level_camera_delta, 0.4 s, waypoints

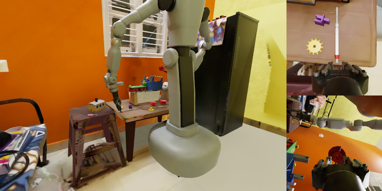R 201 63 1357, -94 -23 -26, 29 -93 -24, 36. L -204 415 1106, 19 98 11, 61 -2 -79, 29. Camera 450, 0 25 97, 100 -1 0

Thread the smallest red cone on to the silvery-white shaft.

R500500500500500500464 L501507502500500500499
